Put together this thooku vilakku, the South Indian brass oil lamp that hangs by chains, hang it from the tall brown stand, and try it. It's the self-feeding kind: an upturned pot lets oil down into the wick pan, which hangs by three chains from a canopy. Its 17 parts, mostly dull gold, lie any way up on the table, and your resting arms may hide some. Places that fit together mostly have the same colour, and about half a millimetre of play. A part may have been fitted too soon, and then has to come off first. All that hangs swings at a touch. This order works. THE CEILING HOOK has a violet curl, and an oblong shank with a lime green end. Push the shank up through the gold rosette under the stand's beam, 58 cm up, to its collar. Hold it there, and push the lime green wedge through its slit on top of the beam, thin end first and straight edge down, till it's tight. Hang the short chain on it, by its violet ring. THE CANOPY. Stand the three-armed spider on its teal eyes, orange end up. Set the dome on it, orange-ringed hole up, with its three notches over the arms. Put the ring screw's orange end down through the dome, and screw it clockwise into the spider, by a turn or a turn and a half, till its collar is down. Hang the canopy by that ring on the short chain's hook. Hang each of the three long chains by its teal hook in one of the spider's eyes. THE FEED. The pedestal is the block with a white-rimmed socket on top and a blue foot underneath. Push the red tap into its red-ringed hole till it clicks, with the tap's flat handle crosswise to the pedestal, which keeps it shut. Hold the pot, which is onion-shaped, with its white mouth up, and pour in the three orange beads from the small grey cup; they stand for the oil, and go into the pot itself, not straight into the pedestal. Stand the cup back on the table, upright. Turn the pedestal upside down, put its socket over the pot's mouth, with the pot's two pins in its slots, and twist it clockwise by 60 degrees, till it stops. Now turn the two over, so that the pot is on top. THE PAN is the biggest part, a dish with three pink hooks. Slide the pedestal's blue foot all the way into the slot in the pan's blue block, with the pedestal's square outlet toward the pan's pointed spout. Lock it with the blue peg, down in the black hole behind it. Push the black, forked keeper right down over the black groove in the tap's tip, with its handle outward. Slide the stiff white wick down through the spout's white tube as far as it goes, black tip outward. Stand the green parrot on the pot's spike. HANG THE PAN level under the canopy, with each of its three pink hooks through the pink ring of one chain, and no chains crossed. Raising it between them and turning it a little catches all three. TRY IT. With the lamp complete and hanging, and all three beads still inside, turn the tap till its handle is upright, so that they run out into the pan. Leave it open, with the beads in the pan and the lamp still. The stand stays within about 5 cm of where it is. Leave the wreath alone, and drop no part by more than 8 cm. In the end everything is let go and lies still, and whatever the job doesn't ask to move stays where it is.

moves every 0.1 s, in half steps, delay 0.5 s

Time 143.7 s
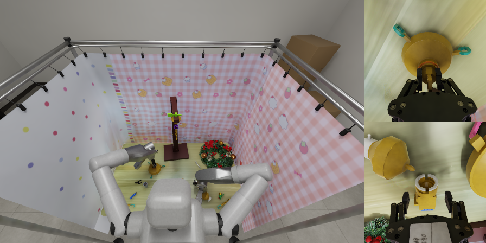C547 R542784349504598519402501518061e606677325 L451781385500600500443500582022e406677333

L498504496498548502490e498504500
L500508496498556502490e496510502
L504508494498556498490
L502508492498556498490
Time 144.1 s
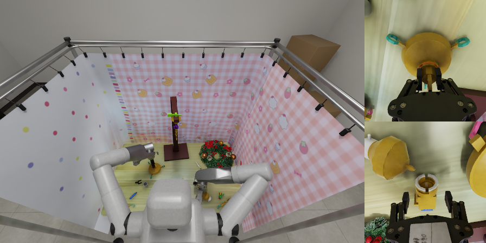C547 R542784349504598519402501518061e606677325 L451781385500600500468500595022e409673333

L500500500500500500490
L500500500500500500490
L504500500500514498490
L500500500500506500490
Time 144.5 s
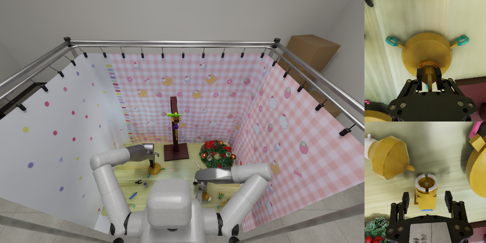C547 R542784349504598519402501518061e606677325 L451781385500600500505500600022e409672333

hold
hold
L498500500500500500514
L498500500500500500512
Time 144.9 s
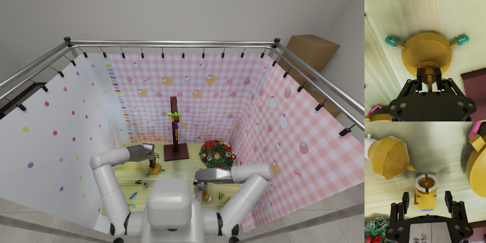C547 R542784349504598519402501518061e606677325 L452781385500600500517499598022e409671333

L500500500500500500509
hold
hold
hold
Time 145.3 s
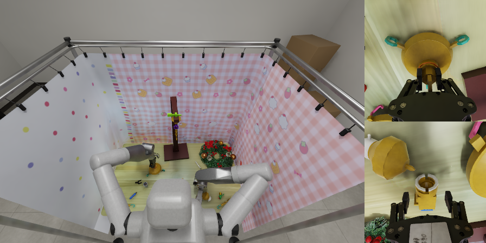C547 R542784349504598519402501518061e606677325 L452781385501600500520499598022e409671333

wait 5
R500520504502500500494
R500540508502498502494
R502548504498498500495e506546510
R504544502e508554508
R498526500
R500510498
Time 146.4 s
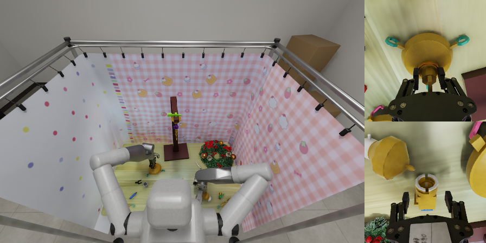C547 R542784349504598519402501518061e606677325 L452781385501600500520499598032e409671333

R500500500500500500475
R500500500502500500475
R500500500502500500483
R500500498500500500489
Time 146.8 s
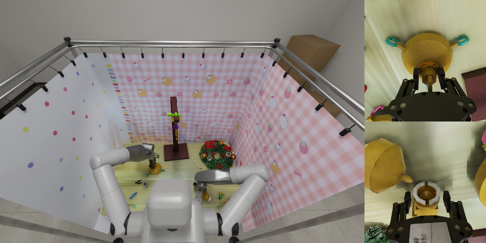C547 R542793351504598520402500518055e606685327 L452781385501600500520499598032e409671333

R500500500500500500489
R500500500500500500489
R502466510
R501430518
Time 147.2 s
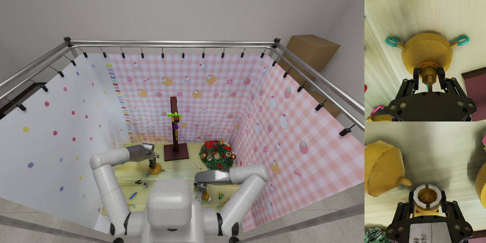C547 R542793351504598520402500518042e606685327 L452781385501600500520500598032e409671333

R495444524
R495478514
R498496502
hold
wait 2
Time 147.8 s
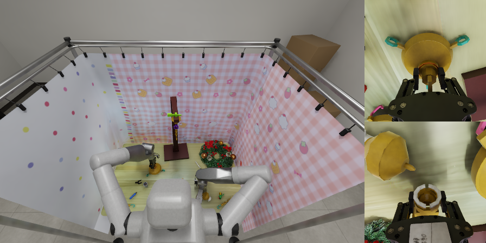C547 R542786352504598519402501518042e608683325 L452781385501600500520499598032e409671333

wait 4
R487494527493504516490 L500472498
R472490553487508529490 L500442498
R488490550493510520490 L500454502
R488494540493508518490 L505460484502490500500
R476494541489508526490 L508454460498482500500
R484492545491510522490 L509454468500486500500
R482492539489510522490 L514468461500480500500
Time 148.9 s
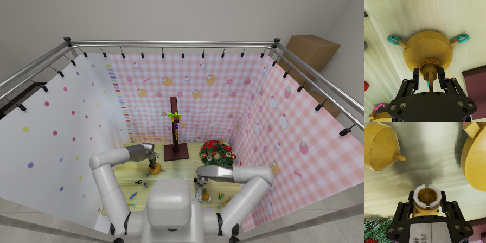C547 R539784355496599516402493518042e609682324 L452777385501600500520500598032e409669332

R474492541487512527490 L519474443500470500500e465504476
R480494537491510522490 L516480451500478500500e465514480
R475496533491510522490 L520482451500476498500
R460492534487512529490 L523482441500466500500
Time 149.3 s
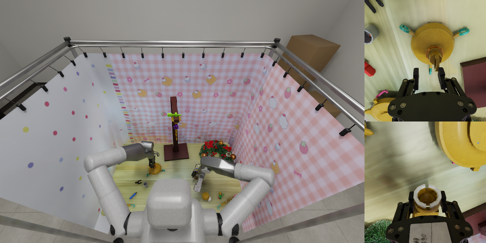C547 R535782364481598510405480525042e610684322 L453768380501600500512500599032e407665328

R456492540485516533490 L527482439500464500500
R456492538483518531490 L526484445500464498500e492498490
R459494530481518529490 L526490453498462498500e515462489
R459494528483518529490 L520488463502460502500
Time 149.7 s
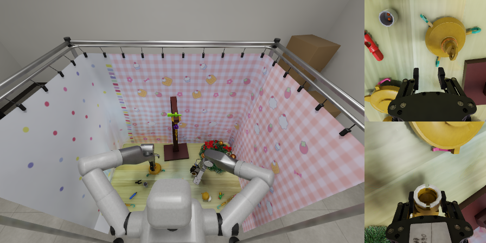C547 R530780371465594504412466533042e610686323 L456763371500600501494499600032e402664324

R459496524483520529490 L517492467502460504500
R459498520481520527490 L519494467500458504500e559418483
R461498518479520525490 L519496475502456504500e573412481
R461498516479520525490 L511498488504460506500
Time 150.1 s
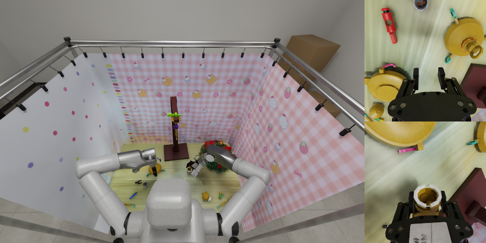C547 R522777378447585500425453546042e608690326 L461760361501600500470500596032e398667322

R463500512479522525490 L512504495502462504500
R464500510477522525490 L516508499500462504500
R466502508477522523490 L518512509500464504500e533496515
R468502507477524521490 L517514517502464504500e519512525
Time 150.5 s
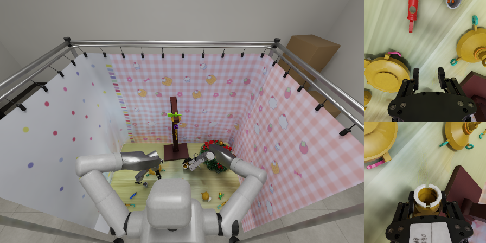C547 R513775384428570498446446565042e606696329 L468758353502600499441502581032e406655320

R470504503475524521490 L525520515500462500500
R470504501475524521490 L523520517500462500500
R472506501477524519490 L509514512500478502500e499520522
R472506497477524519490 L500506504e473530519
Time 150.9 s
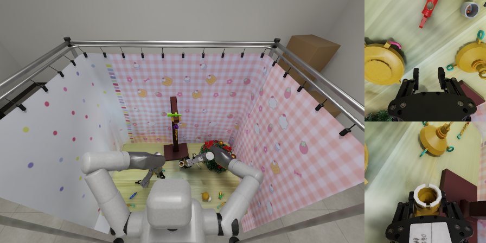C547 R505773387417555501468450580042e604701331 L471759351500600500420500561032e418645318

R474506495475524519490 L506502496
R478508495475524519490 L504502498
R490506498485516511490 Le476524509
R494506496486514507490 Le469530511
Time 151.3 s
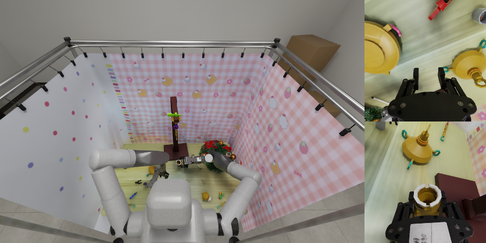C547 R500773389410543509491461592042e604706330 L475762355499600500408499538032e423646322

R492502502484518509490 L504502498
R490504498483516511490
R490506498485516511490
R492506500486516509490 Le474528509
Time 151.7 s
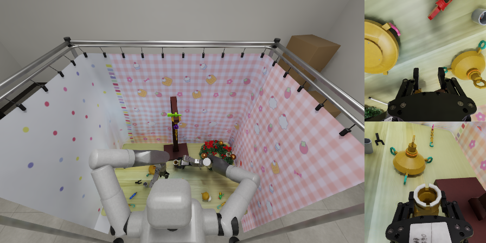C547 R494774389407533518510476597042e604711329 L476763355498600500407498537032e420650324

R490506498486514509490 Le472532509
R494504500490512508490
R498504498494506504490
hold
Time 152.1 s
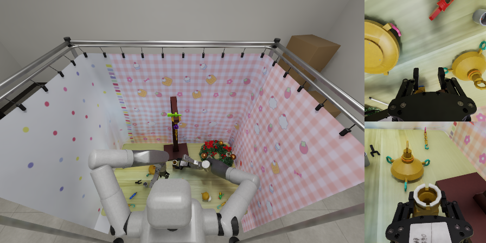C547 R492774389408529525523488597042e604713328 L476763354499600500407499537032e417653326

hold
hold
hold
hold
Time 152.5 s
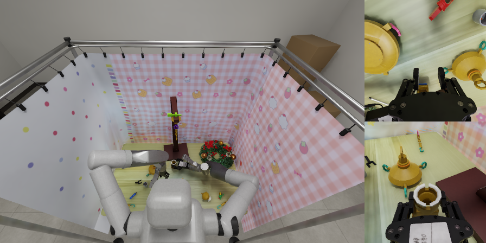C547 R490774389409526531532498595042e604715328 L476763354499600500407499537032e415656327

hold
hold
hold
hold
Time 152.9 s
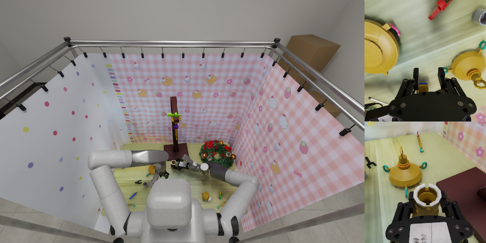C547 R490774389409526531532498595042e604715327 L476763354499600500407499537032e414656327

R500510500
R500516498
R498518498
R494512496
R494510496
R494512494
R494516494
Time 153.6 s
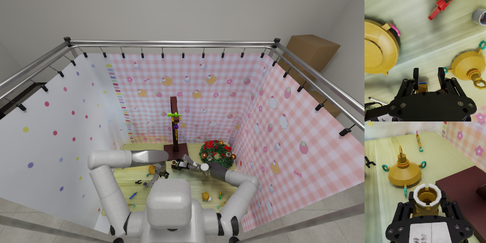C547 R491775389409526532533498594042e604716327 L476763355499600500407499537032e414657327

R494516494
R492510494
R492506494
R492502496
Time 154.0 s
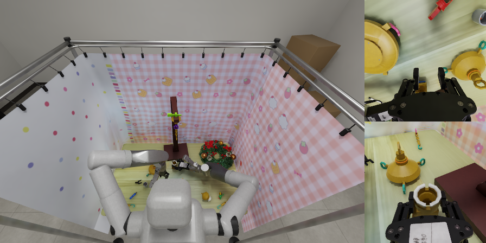C547 R491777389409526532533498594042e604717327 L476763355499600500407499537032e414657327

R494502496
R494502496
R492502496
R494500498
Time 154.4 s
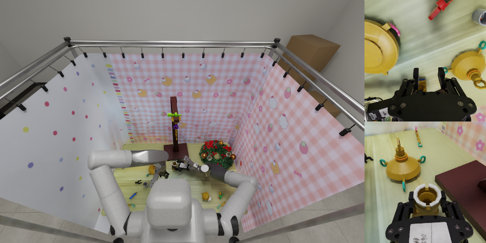C547 R491779389409526532533499594042e603718327 L476763355499600500407499537032e414657327

hold
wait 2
R500500500500500500514
R500500500500500500512
R500500500500500500509
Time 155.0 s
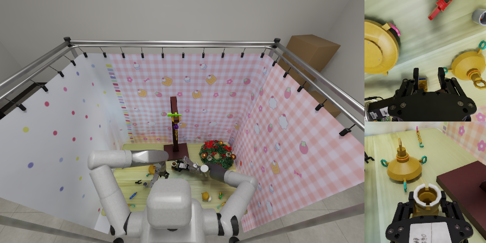C547 R490780388409526532532499595042e603718328 L476763355499600500407499537032e414657327

hold
hold
hold
hold
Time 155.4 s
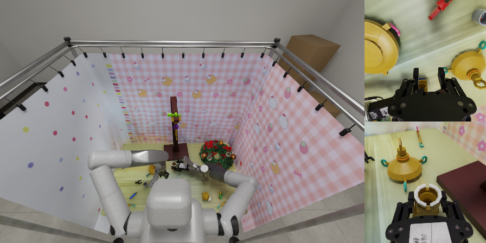C547 R490780388409526532532499595048e603718328 L476763355499600500407499537032e414657327

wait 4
R526492491
R555484482
R578462495504492498500
R584440506510482498500
R583418526516476499500
R583412534518472499500
R580406540520472501500
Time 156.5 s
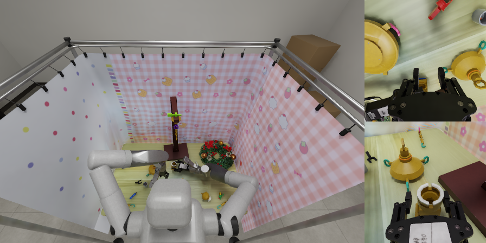C547 R493779387408525531531499595052e605717326 L476763355499600500407499537032e414657327

R582408538520472501500
R581410536520472499500
R575408535520470499500
R539442526514484501500
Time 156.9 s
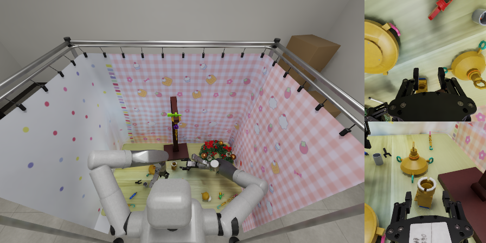C547 R507767385404525516514493599052e611710321 L476763355499600500407499537032e414657327

R511480519506498500500
hold
hold
hold
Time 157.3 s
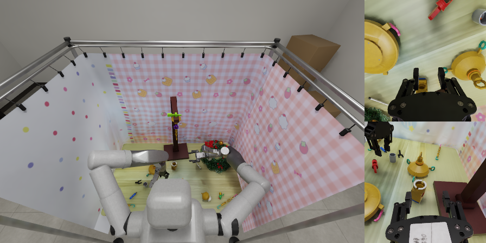C547 R523749390403524495491480598052e611705323 L476763355499600500407499537032e414657327

hold
L512506511e510506510
L543522534502500502500e540526540
L586544552504502504500e581552570
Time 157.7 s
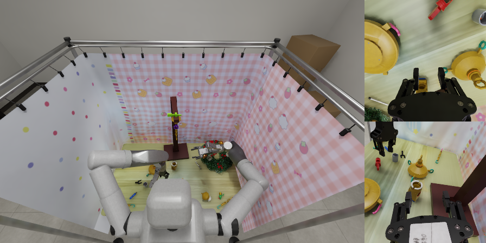C547 R527744393403524492486476596052e609704325 L476763355499600500407499537032e414657327

L630562548e609578581
L653570525498502498500e617596573
L646564498494500494500e604592553
L603544487494500494500e571564527
L546520490e532528509
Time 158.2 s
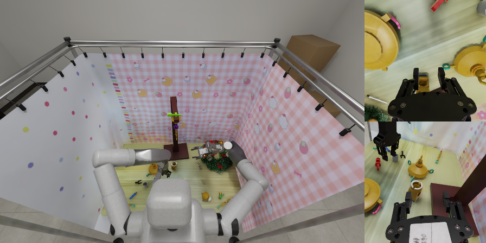C547 R527744393403524492486476596052e609704325 L481766360498600502407497536032e420661332

L512504497
hold
hold
hold
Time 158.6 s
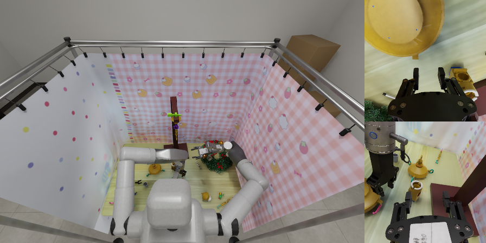C547 R527744393403524492486476596052e609704325 L508777365499600501407499536032e439676344

L500518498500502500496
L500538496
L498548494
L498546492
L498540494
L498538494e498540506
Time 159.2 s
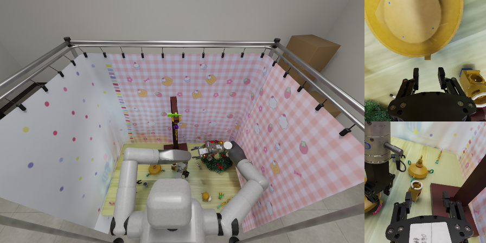C547 R527744393403524492486476596052e609704325 L511779364500600501407500537032e442679345

L498524496e494536506
L500510494
hold
L500500500500500500471
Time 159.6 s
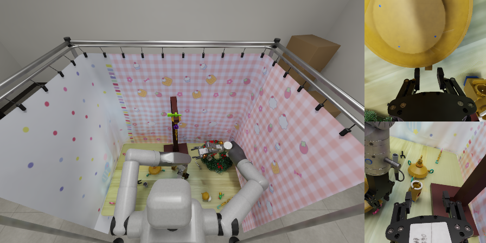C547 R527744393403524492486476596052e609704325 L511786364500600501407500537029e443683346

L498500500500500500471
L498500500500500500483
L500500500500500500489
L500500500500500500489
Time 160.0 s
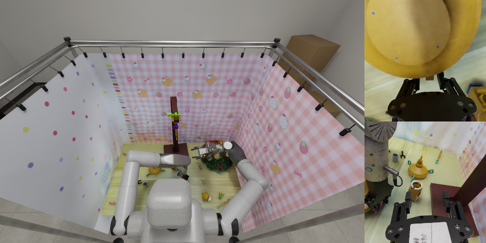C547 R527744393403524492486476596052e609704325 L511791363500600500407500537029e443689347

L500500500500500500489
L500488500
L500476500
L502466500
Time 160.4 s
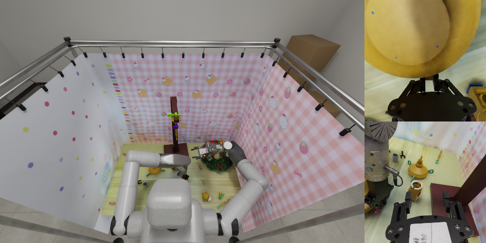C547 R527744393403524492486476596052e609704325 L511791363500600500407500537012e442688347

L502464502
L502478502
L502490502
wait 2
L502474504507506488490
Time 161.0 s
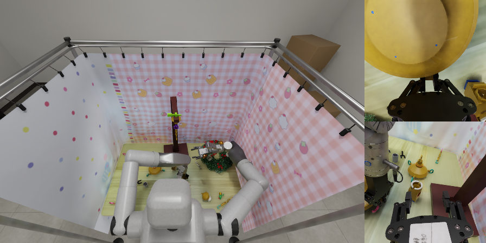C547 R527744393403524492486476596052e609704325 L511787363500600500407500537012e442686347

L504450510515510475490
L501438514519510469490
L500440510517510469490
L500442510517510469490
L497442512519510469490
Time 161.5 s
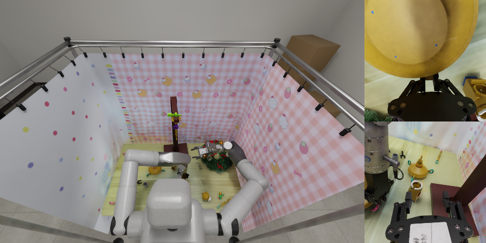C547 R527744393403524492486476596052e609704325 L511785363501600501408501538012e440685346

L495444512519512469490
L491446514517512469490
L489450516517510469490
L487452517519510471490
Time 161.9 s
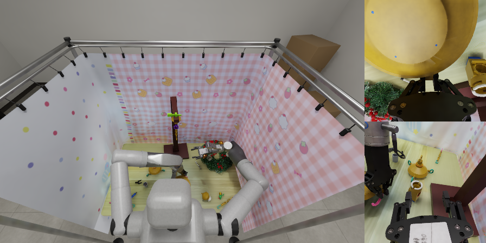C547 R527744393403524492486476596052e609704325 L512774366523597513412514546012e424681343

L487456515519510471490
Re498488504 L485456517519510471490
Re498486504 L483460517517510471490
L483462519517510469490
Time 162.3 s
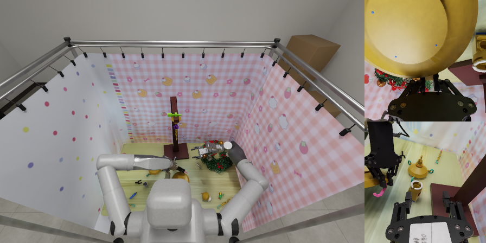C547 R527744393403524492486476596052e609704325 L511763369545586523422526557012e408681335

L483468517517510471490
L483470517517512471490
L483470517517512471490
L481474521517510471490
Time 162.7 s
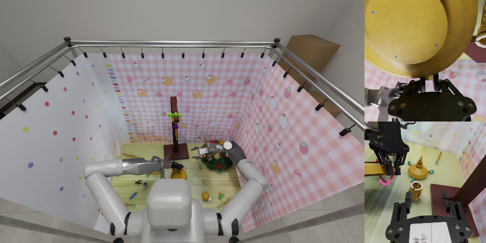C547 R526744393403524492486477596052e609703326 L509753373564570530434531568012e395685326

L483476519517512471490
L481480519515512471490
R470506497500500502471 L483486517513512475490
R444512496500500502471 L485492515511510476490
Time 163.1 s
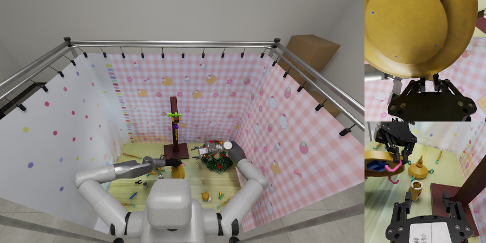C547 R527744393403524492486476596052e609703326 L507745376581550532448534578012e386691318

R441516487500498500480 L491494512509508480490
R452516490500498500495e485492515 L494500508507508484490
R458514492e485492515 L496496504507508486490
R462510492 L496498506505506488490
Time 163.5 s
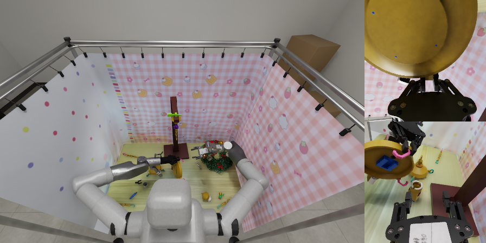C547 R526744393403524493487476596048e609702326 L504739379592527528464533587012e384695314

R470506493 L498496504504506490490
R476506495 L500498504504504492490
R482506495 L500496504504504492490
R488506495 L500498502502504494490
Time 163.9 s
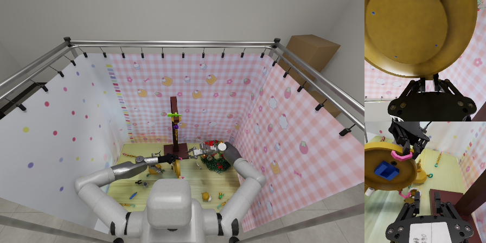C547 R515747393403523493488475596024e606702329 L502738381596512523474531591012e384699315

R494504496 L498496504505508486490
R498504498 L496494506509512476490
R498504498 L496502508507508482490
R500504498 L496504508507510482490
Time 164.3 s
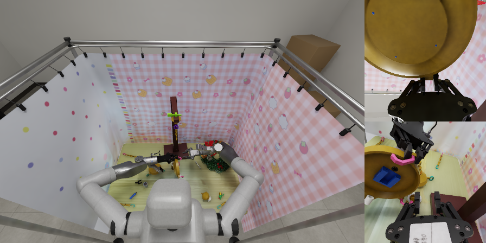C547 R510748392403523493487475596024e604702330 L501737382598506520479530593012e385701317

R500504498 L494494508511514474490
L496500510507510480490
L500504506502502492490
hold
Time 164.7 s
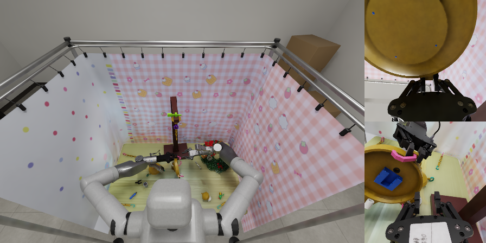C547 R508748392403523493487475596024e604702331 L500737382599494514488527595012e388705320

hold
hold
hold
hold
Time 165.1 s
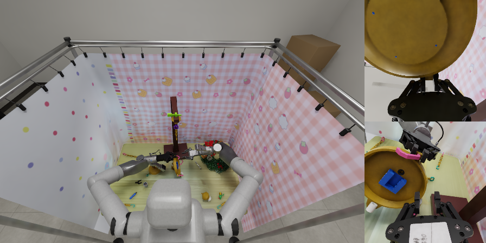C547 R508748392403523493487475596024e604702331 L499736384598481506498523597012e392711324

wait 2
R480504499498488496500
R462506498494476492500
R468500503496484496500
R474500507500488498500
R476504503498486496500
R468500503498486498500
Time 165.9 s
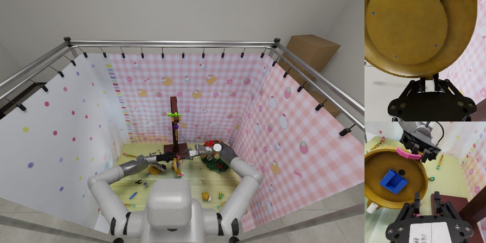C547 R508749391403524491485476596024e603702332 L499736384598480506498523597012e393711324

R478500503498492500500
R484502501
R486502499
R486500497
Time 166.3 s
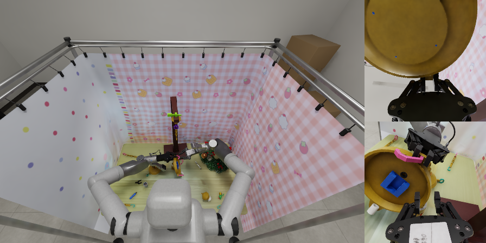C547 R502750391407528477471480594024e594704338 L499736384598480506498523597012e393711324

R486502495e496488504
R488502497e494488504
R488502497
R490498500
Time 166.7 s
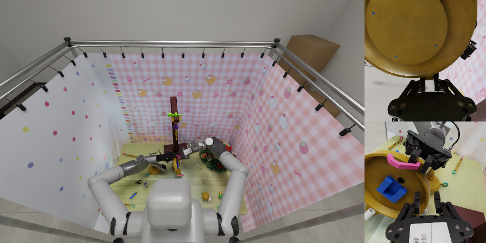C547 R498751391408528472466481592024e588705341 L499736384598480506498523597012e393711324

R494498500502500500476
R498498500502500500476
R500496500502500500487
R500496500500500500492
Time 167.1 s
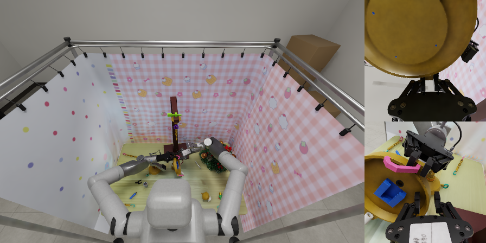C547 R496752390408528472467482592024e587704342 L499736384598480506498523597012e393711324

R500496500500500500492
R500496500500500500492
hold
hold
